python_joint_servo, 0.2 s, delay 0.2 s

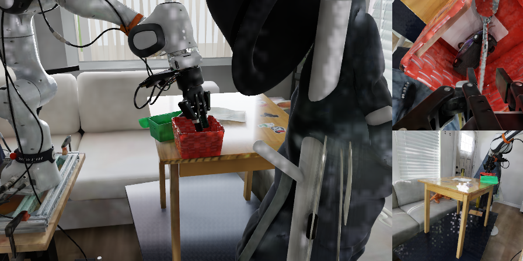R joints -19 -1 -3 -120 -7 137 19, 567 -244 82, 24 -19 -95, 58 82 -2, 28. Camera 484 -1229 472, 6 92 -38, 100 -7 0
arm.servo_j([-0.334, -0.016, -0.049, -2.092, -0.129, 2.385, 0.323])
arm.gripper.move(0.028)

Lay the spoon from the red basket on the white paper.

arm.servo_j([-0.339, 0.047, -0.051, -2.118, -0.113, 2.479, 0.314])
